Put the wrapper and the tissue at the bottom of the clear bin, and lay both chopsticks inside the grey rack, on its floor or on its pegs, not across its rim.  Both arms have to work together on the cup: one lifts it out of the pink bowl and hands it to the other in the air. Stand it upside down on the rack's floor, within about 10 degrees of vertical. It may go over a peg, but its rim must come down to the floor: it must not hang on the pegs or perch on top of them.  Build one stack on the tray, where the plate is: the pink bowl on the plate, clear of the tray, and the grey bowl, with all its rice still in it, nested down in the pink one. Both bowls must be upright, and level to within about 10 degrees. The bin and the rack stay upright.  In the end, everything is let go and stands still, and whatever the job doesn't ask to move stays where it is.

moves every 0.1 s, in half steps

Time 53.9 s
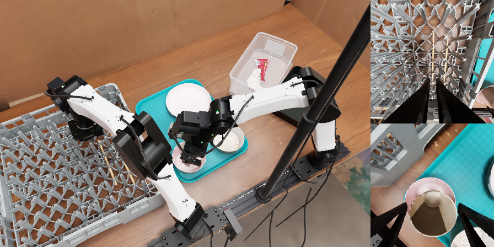C558 R501715361467594508525500597088 L426698362496600505588501548013

R504516500500500496491
R502508501501500498460
R499502502500500500460
R495476497500500500460
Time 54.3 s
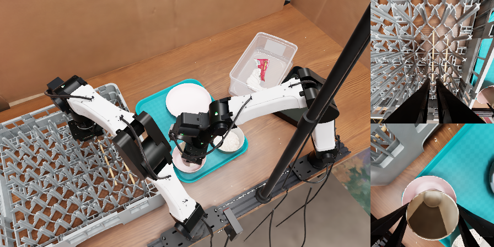C558 R502716361469595508525500597074 L426698362496600505588501548013

R491454495500500500460
R483426494501500503460
R468406493500500509490
R468392497499500511490
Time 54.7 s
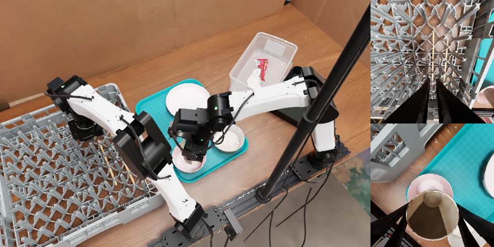C558 R503708360473596508524499597074 L426698362496600505588501548013

R474390502499500511490
R480404503499500511490
R486418511486508518490 L515490506509498496500
R493428519475514523490 L530480511519494489500
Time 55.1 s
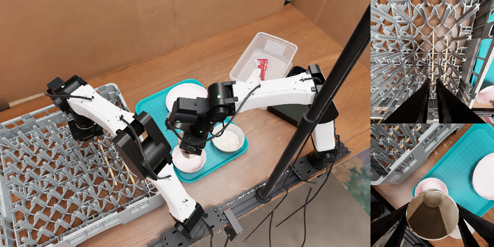C558 R501698361471595507525501597074 L427698362497600506588500548013

R502428528465518529490 L551468519531492484510
R511420535459520533490 L569456524541490481510
R520422535457520532490 L577440530548490477511
R521432529454518533490 L579434534550490472506
